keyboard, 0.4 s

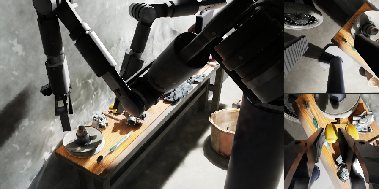R -86 653 913, -31 91 -28, -45 12 88, 23. L -211 556 709, 5 100 -6, -12 6 99, 74. Camera 774, 0 55 84, 100 0 0

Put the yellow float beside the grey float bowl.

R> a1 f16 s4 x11
